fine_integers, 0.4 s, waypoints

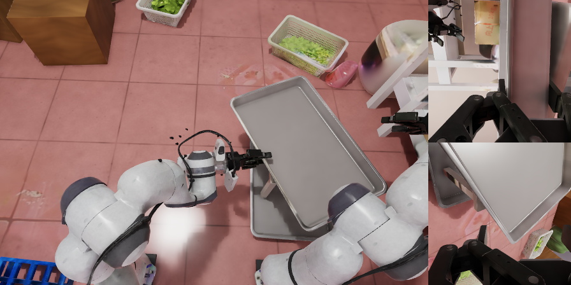R 480 -591 488, 34 59 -73, -4 78 62, 88. L 409 -215 311, 18 -98 -5, -3 4 -100, 50. Camera -11 -3 1259, 45 0 -89, 5 -100 3
48001,-59062,48781,1086,26373,9271,8823,40884,-21454,31061,-2189,21810,-20877,5033

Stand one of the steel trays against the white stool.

48021,-59080,48778,1081,26376,9251,8824,41011,-19692,37904,-1856,21616,-21215,1026
